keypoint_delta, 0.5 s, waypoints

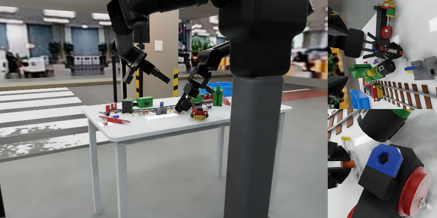R 85 318 1323, -50 86 13, 25 28 -93, 13. L 8 148 1277, 73 56 40, -38 -15 91, 67. Camera 344, 0 23 97, 100 0 0

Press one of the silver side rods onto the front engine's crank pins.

R508425502505504490498497513 L500500500501501496498500504
